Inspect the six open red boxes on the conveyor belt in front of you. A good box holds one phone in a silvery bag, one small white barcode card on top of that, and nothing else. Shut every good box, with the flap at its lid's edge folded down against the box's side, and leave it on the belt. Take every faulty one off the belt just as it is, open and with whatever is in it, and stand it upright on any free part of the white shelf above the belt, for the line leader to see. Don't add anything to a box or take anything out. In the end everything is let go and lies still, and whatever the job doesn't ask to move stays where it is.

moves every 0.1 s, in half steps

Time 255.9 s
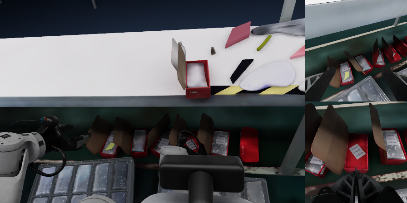C546 R503721391518574565596500474000e540692290 L416668383541559570586500450083e393652261

hold
hold
R506510517
R511522535
R521538559
R525548575500504500500e492486542
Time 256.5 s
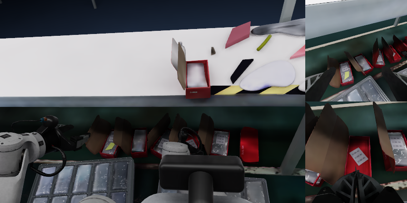C546 R505727400517574565596500474000e542691294 L416668383541559570586500450083e393652261

R542544569e498488535
R546540551
R564522524
R574510500
R575504489
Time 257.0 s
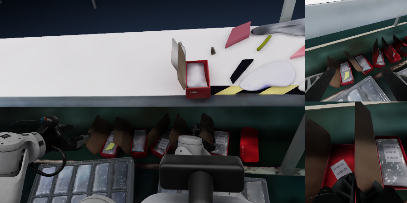C546 R520733407519574565596500473000e547691297 L416668383541559570586500450083e393652261

R573506485
R571506489500502500540
R569508494500502500540
R560512503501500502540
R552516510500500500540
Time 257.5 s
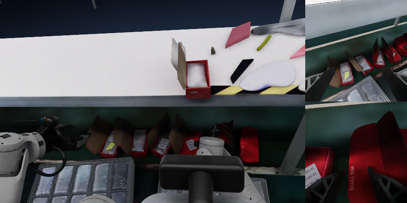C546 R536735407519574565596500473051e558692293 L416668383541559570586500450083e393652261

R544516516498500501539
R540516522498502501524
R531512527500502500508
R517510529
R510516520
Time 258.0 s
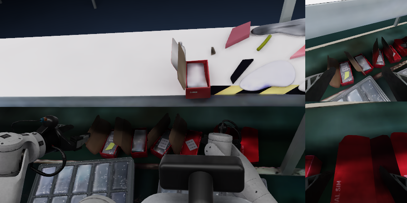C546 R543739412519574564596500472082e562690297 L416668383541559570586500450083e393652261

R505526509
R501534502
R501534502
R501532502
R501532502
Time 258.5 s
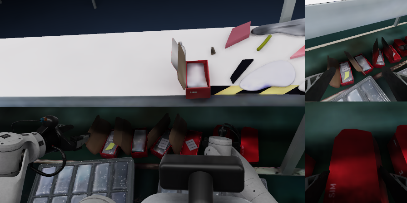C546 R543746414519574565596500472082e562690298 L416668383541559570586500450083e393652261

R500520500500500500486
R499508498500500500486
R502502499499500498492
R504504498
R504504498
